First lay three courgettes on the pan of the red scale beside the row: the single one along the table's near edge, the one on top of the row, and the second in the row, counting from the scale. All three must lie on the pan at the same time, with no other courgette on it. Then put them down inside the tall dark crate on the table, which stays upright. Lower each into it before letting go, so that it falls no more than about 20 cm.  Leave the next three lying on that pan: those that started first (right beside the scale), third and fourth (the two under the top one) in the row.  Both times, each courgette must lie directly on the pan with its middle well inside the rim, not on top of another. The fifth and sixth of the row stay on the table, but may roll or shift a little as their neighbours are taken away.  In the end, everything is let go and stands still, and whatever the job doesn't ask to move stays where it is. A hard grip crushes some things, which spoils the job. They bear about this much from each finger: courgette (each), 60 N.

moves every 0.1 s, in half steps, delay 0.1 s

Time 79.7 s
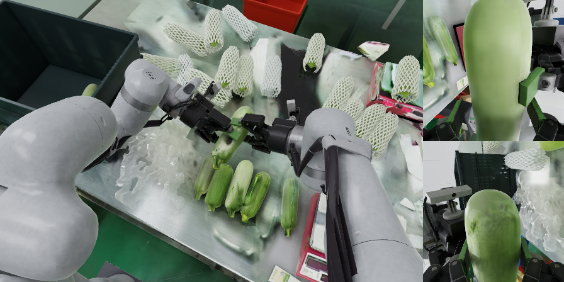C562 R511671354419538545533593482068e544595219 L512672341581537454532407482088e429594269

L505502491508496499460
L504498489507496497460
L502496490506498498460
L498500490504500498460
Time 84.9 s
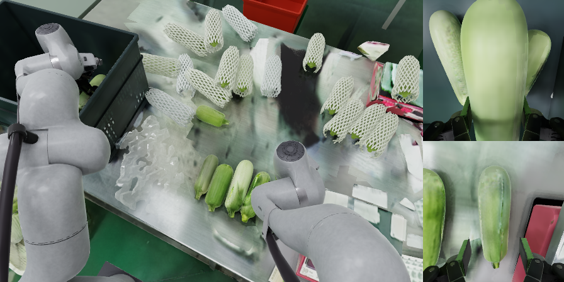C562 R565737321523597495596476483071e544601231 L369726420498600500593502465065e412628312

R499496498 L488502514499498494490
L489500516
L491496519
L495492519
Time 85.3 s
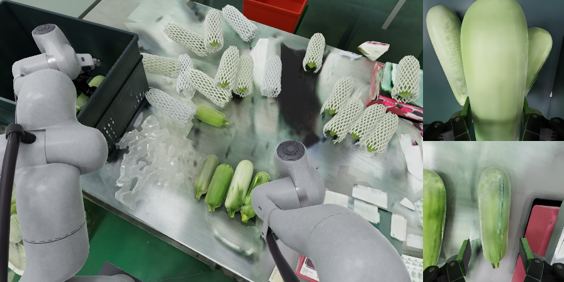C562 R566736322524597496596476483071e544601230 L368728419500600498594499466065e410630312

L503488516
L504490509
L503492503
L501496497
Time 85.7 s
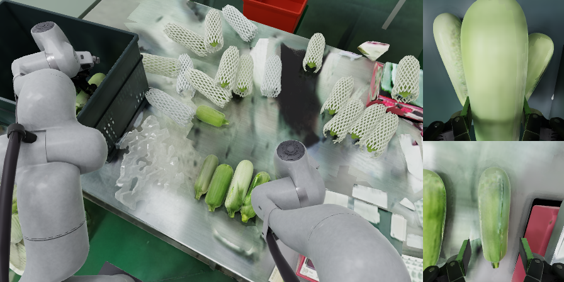C562 R566736322524597496596476483071e544601230 L367727422501600500594499465065e409632313

L500500496
L499500494
L499500494
L499500494
L499500494
R506528499500502500500 L499500494498498501524
R516556502500504500500 L500500496498498501524
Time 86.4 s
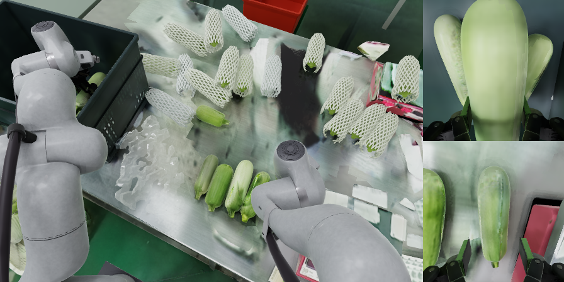C562 R566736321524597495596476483071e544601231 L368726422501600500594499465065e409631313

R522584501 L500474491501498502524
R529608507502506499500 L502450488503498501517
R527604512502506499500 L505412481509498505505
R522592515502506499500 L510386472513498505500
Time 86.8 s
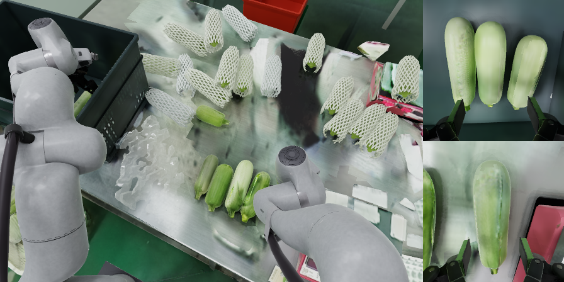C562 R568744319523597494596476483071e545603234 L367721423500600502594500465088e409629311

R517572519504506498500 L514358461519500509500
R515556524506504498500 L513344455524500511500
R514538527506504498500 L513338449527500512500
R511530526506504498500 L513338444527500512500
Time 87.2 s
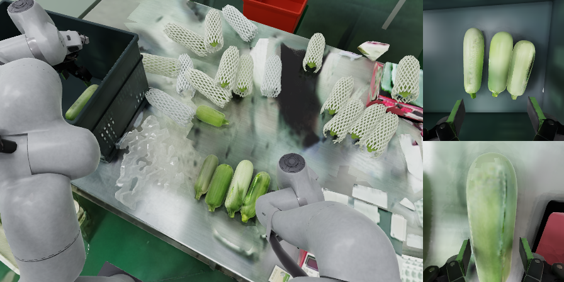C562 R569752318522597493596477482071e546607238 L368698422498599514594506466088e412616302

R510524524505504496500 L513342444526498515500
R510522524505504496500 L513344449526498515500
R510522524503504497460 L513356455521498513500
R508522523504504498460 L513366460513498510500
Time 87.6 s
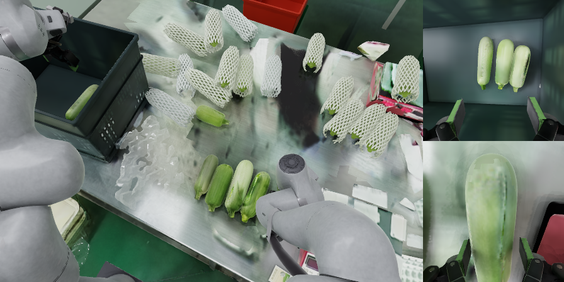C562 R570753318523597494596476482071e546607239 L369670417494596528593515468088e414602286

R507520521504504498460 L508394468506498508500
R506518515502504499460 L506416473501498506500
R498492512502502499460 L501454487497496508500
R492466512500500500460 L497482497495496509500
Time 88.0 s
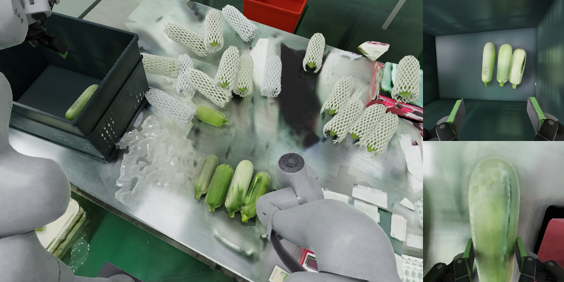C562 R570753320524597494595476480059e546608240 L371651412494594535593517468088e414596276

R490422511501502502490 L495502504495496509500
R487380510501506502490 L496510506495496509500
R510340487502510504490 L494510507495496509500
R536314463501514506490 L494510507495496509500
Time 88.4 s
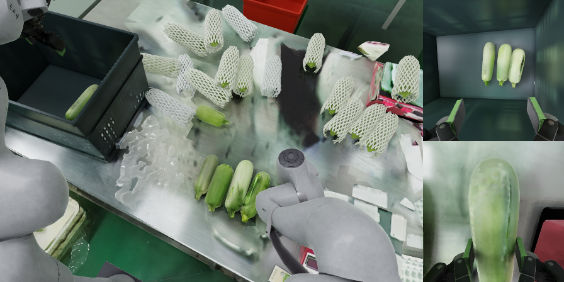C562 R570748322524597494594475478059e546607238 L371649411494594534593518468088e414596275

R575318431502514510490 L494510507497496508500
R601336406503516512490 L495508509498498505500
R608368392503514512490 L494504507
R604394387502512510490 L494500507
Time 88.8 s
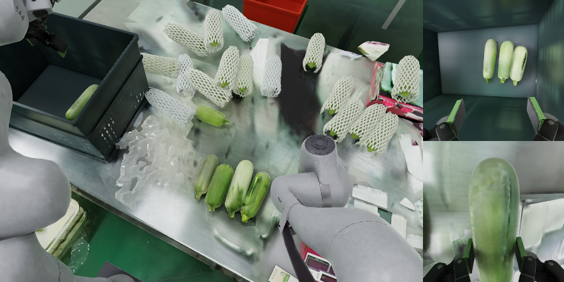C562 R583727318522597493592477469059e547599225 L371650411491594532593520469088e414596276

R580426402502508510490 L495496504
R558446418502504510490 L498496501
R530466439502500510490
R513478455501498508490
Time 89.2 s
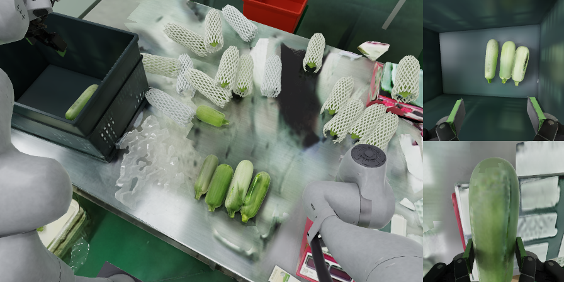C562 R600718306520598492590478463059e549595216 L370650412490594532593520469088e414597276

R495478469501496508490
R485476480503496507490
R481472486505496507490
R482472488505496507490
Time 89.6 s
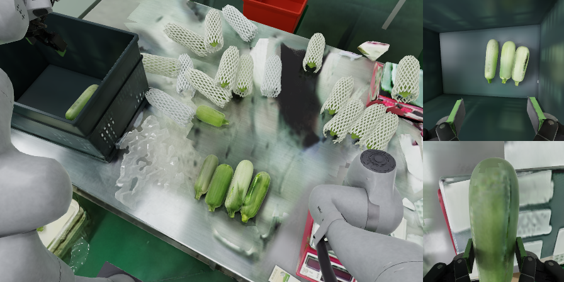C562 R602719303519598491590478463059e549594215 L370650412490594533593520469088e414597276

R482472488505496507490
R482472488505496507490
R486472488504496505490
R489474490
R494480492
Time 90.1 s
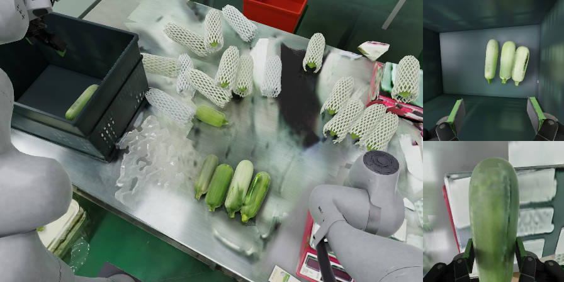C562 R601718302517598492591481464059e548594213 L370650412490594533593520469088e414597276

R498490494
hold
R501504502
R502506504
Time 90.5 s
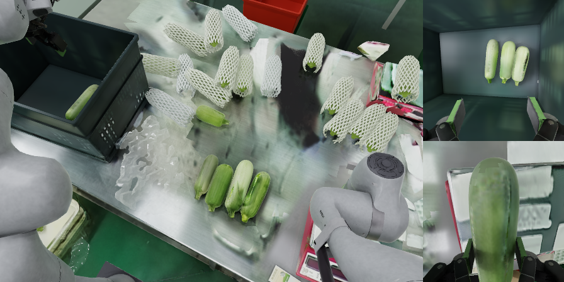C562 R600715301517598494592482464059e547592209 L370650412490594533593520469088e414597276

R502506506
R502506506
R503506507
R503504507
R501530502
R499556498
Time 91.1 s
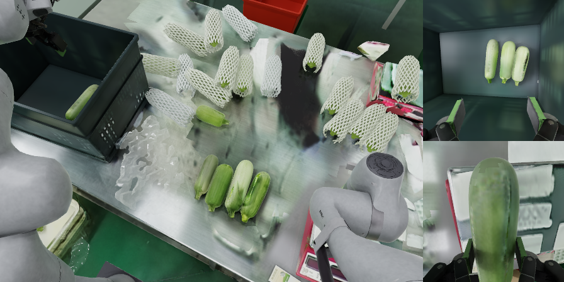C562 R600715300517598493592482464059e547592210 L370650412490594533593520469088e414597276

R497566499
R500568500
R502556504
R504544505
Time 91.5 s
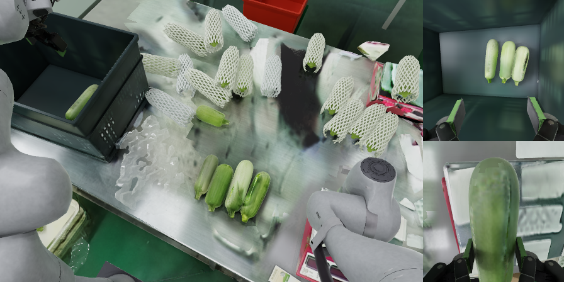C562 R599723300516598492592483465059e549594213 L370650412490594532593520469088e414597276

R504526505
R504514505
R500500500500500500490
hold
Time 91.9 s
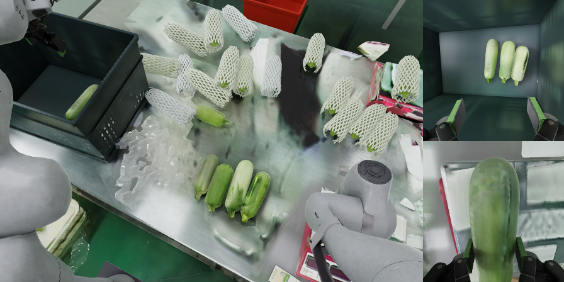C562 R599726300515598492592483465059e550595216 L370650411490594532593520469088e414596276

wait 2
R500500500500500500514
R500500500500500500512
R500500500500500500512
R500500500500500500510
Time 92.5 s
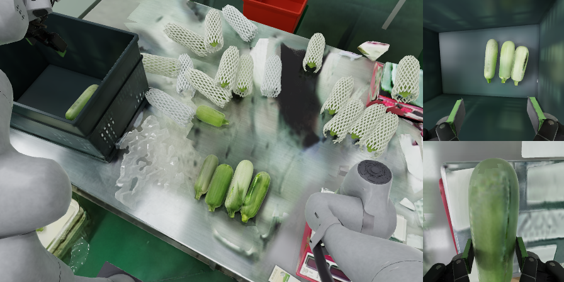C562 R599726300515599492592483465066e550595215 L371650411490594532593520469088e414596276

R493476499
R488454498
R467422510502502506505
R447398519506502513505
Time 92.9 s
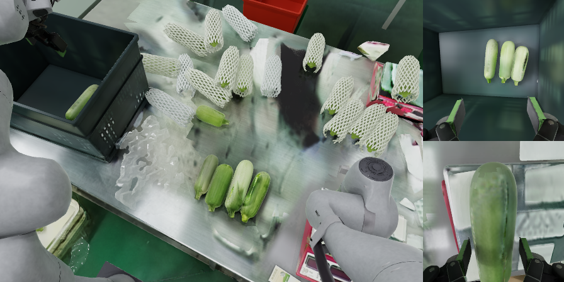C562 R599723301515599492592483465071e549594214 L371650411490594533593520469088e414596276

R403426538514504527505
R370462552519506538500
R348510561522506545500
R343540566521508548500
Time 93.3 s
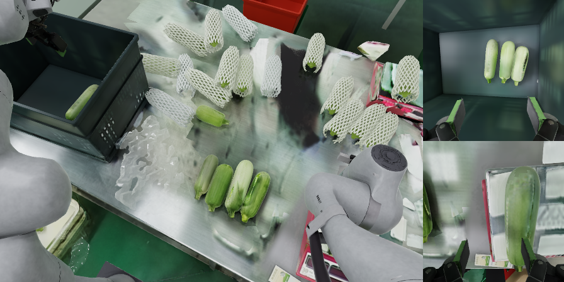C562 R584712308499600500592500462076e546592209 L371650411490594533593520469088e414596276

R348564568522508547500
R356580571522510547500
R378602561521510543500
R399618554517510540500
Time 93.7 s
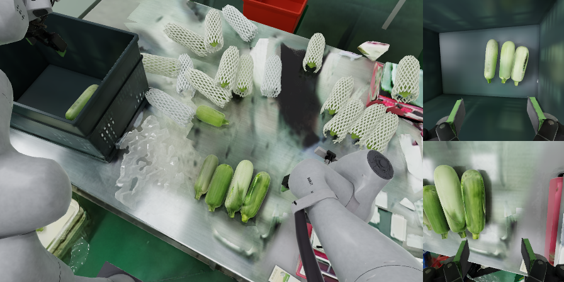C562 R559716319472595513586531460076e545593213 L371650411490594533593520469088e414596276

R433620538511508526500
R457618527506506513500
R477594518502504504500
R487570516
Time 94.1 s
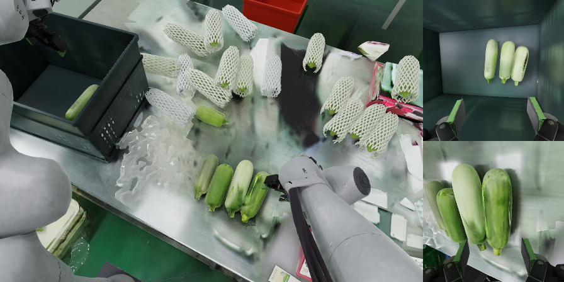C562 R546730324457588521579547461076e547598223 L371650411490594533593520469088e414596276

R497544514
R505528511
R508520508
R509520505
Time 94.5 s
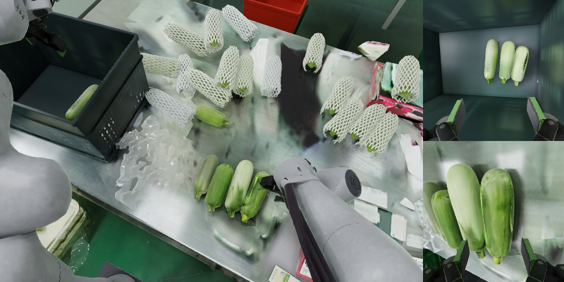C562 R544735326457588521578548461076e548600228 L371650411490594533593520469088e414596276

R508520503
R505518502
R501512502
R499506503
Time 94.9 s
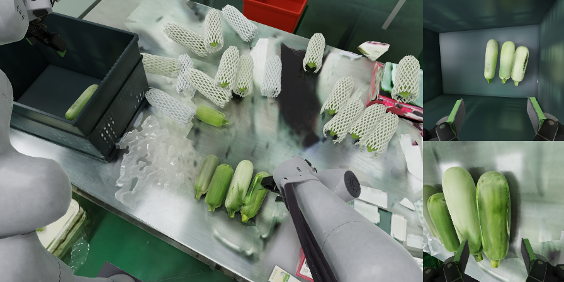C562 R545737326458588521578547460076e548601229 L371650411490594533593520469088e414596276

hold
R500496500
R502496499
R501496497
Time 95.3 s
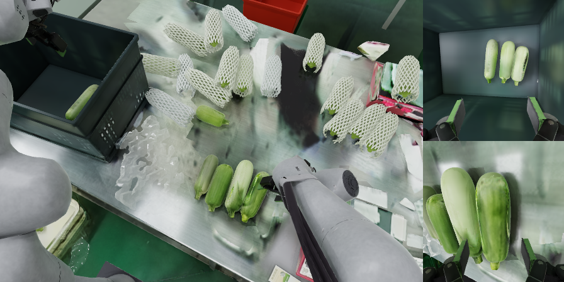C562 R545738326458588521579547460076e548601230 L371650411490594533593520469088e414596276

R501496497
R500496496
R500496496
R498496496
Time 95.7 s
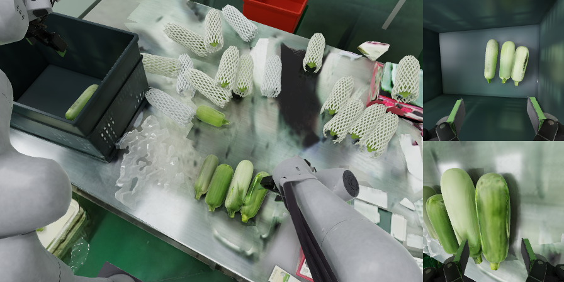C562 R545738327458588521579547460076e548601230 L371650411490594533593520469088e414596276

R498496496
R498496496
R498496496
R498496496
R500496496
R500496496
R498496496
R498496496
R498496496
R498498496
R498498496
R498500496
R498500494
R492520506
R483540516498502501500
R475558524
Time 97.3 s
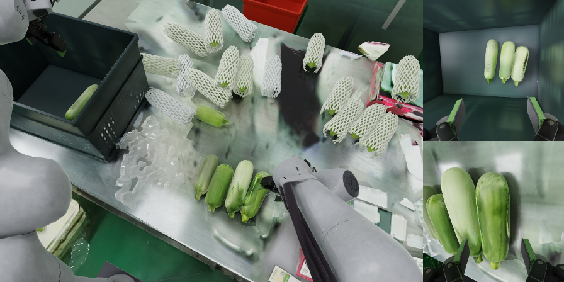C562 R545738326458588521578547460076e548601230 L371650411490594533593520469088e414596276

R474574531
R479576533
R485570535
R490560537
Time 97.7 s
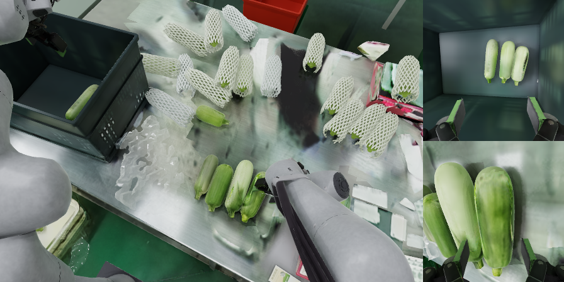C562 R541743326458588520578547459076e548603233 L370650411490594533593520469088e414596276

R493552538
R493550538
R492548536
R493542534
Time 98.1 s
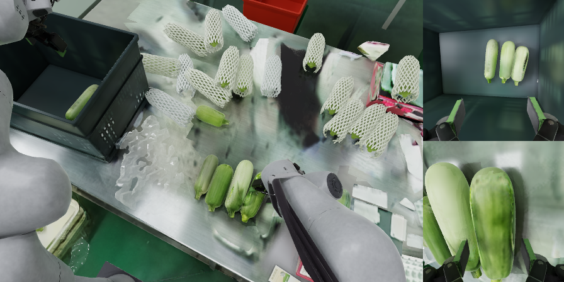C562 R539748327458588520578547458076e548606237 L370650411490594533593520469088e414596276

R496536532
R499530529
R501526528
R501524528504502498460
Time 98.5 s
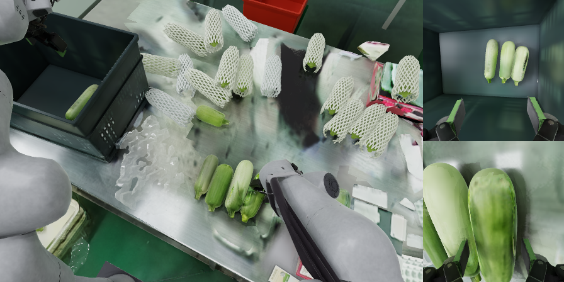C562 R538750328458588520578547458076e548607238 L370650411490594533593520469088e414596276

R501524528504502498460
R501522523502500499460
R500520515500500500460
R509496507500500500460
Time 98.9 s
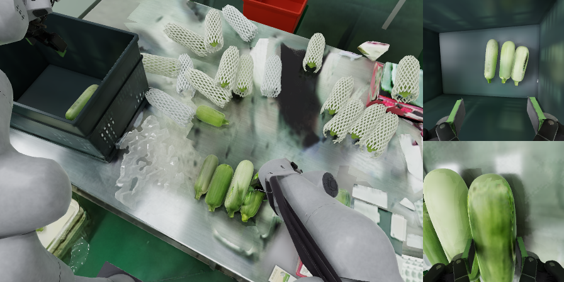C562 R538750330459588522578547459061e549608239 L370650411490594533593520469088e414596276

R520476502500500500460
R536438493500498500460
R555402485
R568356475497496499490
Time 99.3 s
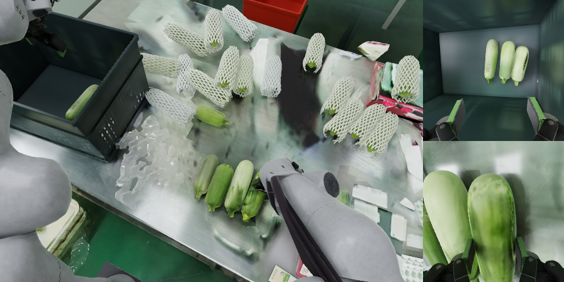C562 R540749330459589522578546459061e549607238 L370650411490594533593520469088e414596276

R574320466497496497490
R578304453496498495490
R576302445495498493490
R587320430495498493490
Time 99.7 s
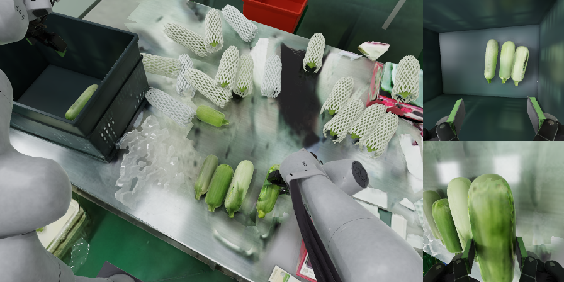C562 R552729329459589521580546462061e549600227 L370650411490594533593520469088e414596276

R599340422492498492490
R621376413492498492490
R639404409491498493490
R653438410492498492490
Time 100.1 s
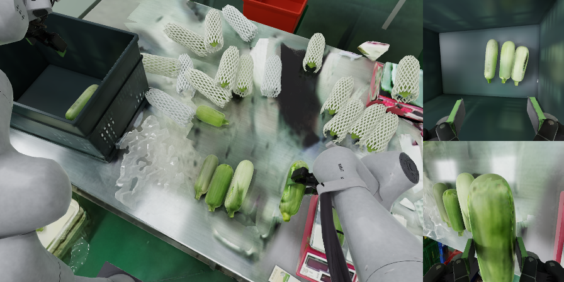C562 R566708321461590519583543464061e548594213 L371650411490594533593520469088e414596276

R661464413492496492490
R662488417494494492490
R661502419492492492490
R648516429492492492490
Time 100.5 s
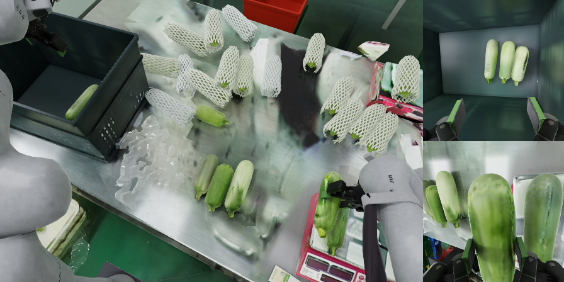C562 R590704309464592518584540464061e551593209 L370650411490594533593520469088e414596276

R641526437491492495490
R615534453491494495490
R594536461492494497490
R567528473492496497490
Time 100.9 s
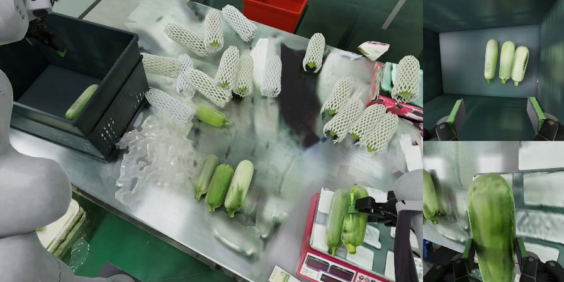C562 R608709300466593516586538466061e556595211 L370650411490594533593520469088e414596276

R549520481493496499490
R534506488495498498490
R524494490495498498490
R520488491
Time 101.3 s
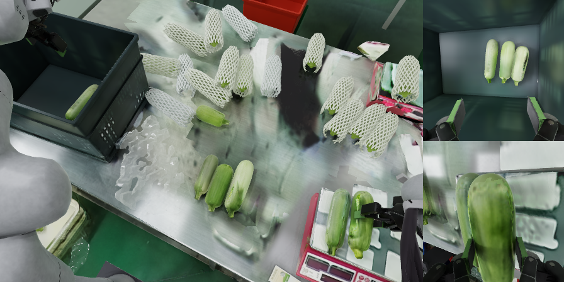C562 R614714298465593515586538466061e560597215 L370650411490594533593520469088e414596276

R518484490
R518486490
R517486488
R513488490
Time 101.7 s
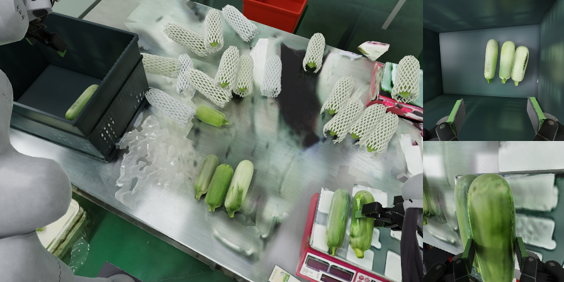C562 R614714298466593514587537467061e560597215 L370650411490594533593520469088e414596276

R509490490
R504494494
hold
hold
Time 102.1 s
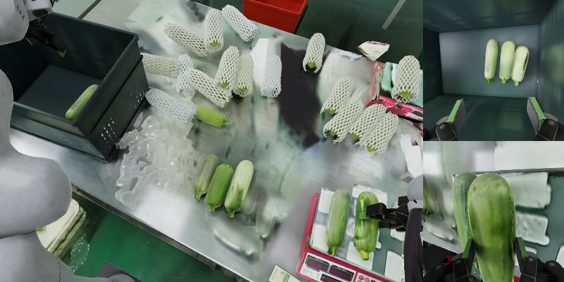C562 R616713297466593513587536467061e560597215 L370650411490594533593520469088e414596276

R496502502
hold
hold
R497526503
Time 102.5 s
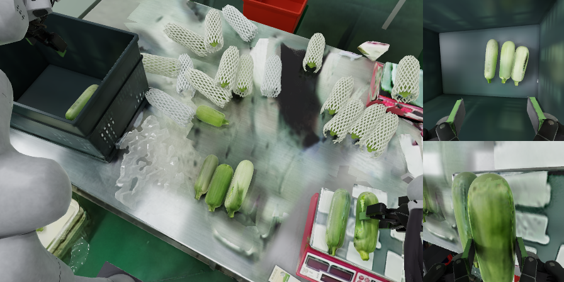C562 R616713297466593513587536466061e560597215 L370650411490594533593520469088e414596276

R497550503
R497562503
R498566505
R498558505
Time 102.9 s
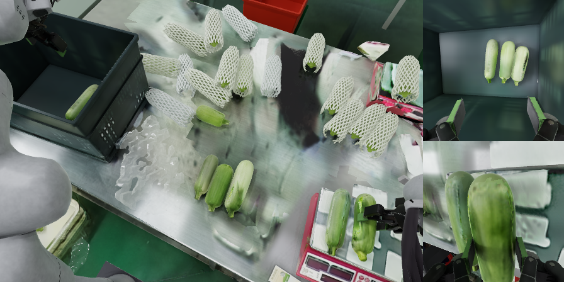C562 R616717296466593511587536465061e562598217 L370650411490594533593520469088e414596276

R496544506
R496526506506500499490
R494512507508500499490
R495506509508500499514
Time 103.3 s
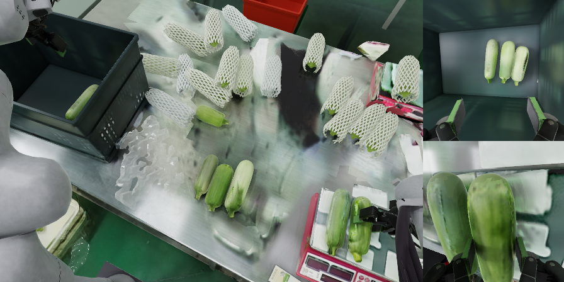C562 R617723296466594509587535464061e563600220 L370650411490594533593520469088e414596276

R495506509508500499514
R494506507508500499514
R494506507508500499511
R498480501506498499500
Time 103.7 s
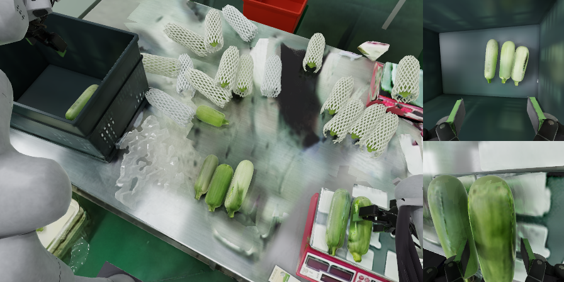C562 R617723297467594511587535464074e563600220 L370650411490594533593520469088e414596276

R503456492
R499412492503498501513
R492372492502498504513
R449374509502498504513
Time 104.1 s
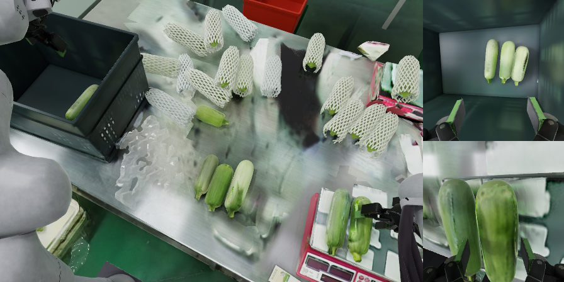C562 R617717299467593513587536466080e562599218 L370650411490594533593520469088e414596276

R409390526500500504500
R366450543495500504500
R338502553495500504500
R328546555494500507500
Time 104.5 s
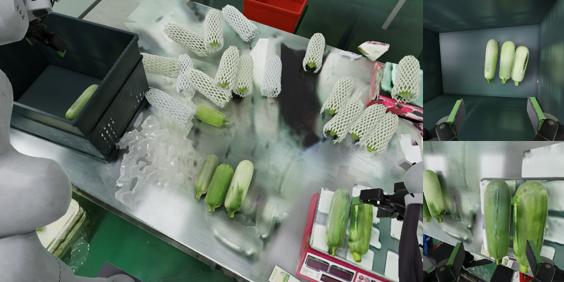C562 R605701305464592515587539469087e556595212 L370650411490594533593520469088e414596276

R334568554496502506500
R342574553498502505500
R349574554500504504500
R352576560499504507500
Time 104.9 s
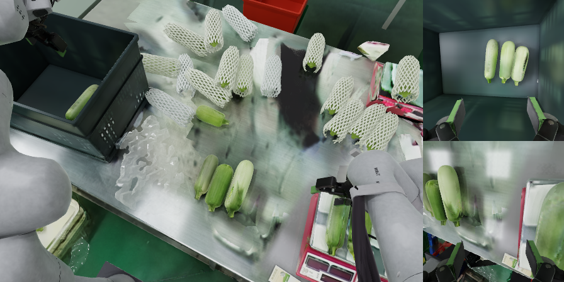C562 R578709315461591514586542470087e551594214 L370650411490594533593520469088e414596276

R353582564499504507500
R354586565498504505500
R356592569498502505500
R363592566498502505500
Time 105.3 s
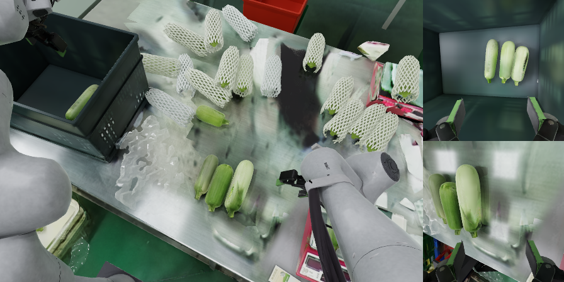C562 R555718324458589516585545472087e548596220 L370650411490594533593520469088e414596276

R372590562496502506500
R400584556496504506500
R422576551497504503500
R451562543497506503500
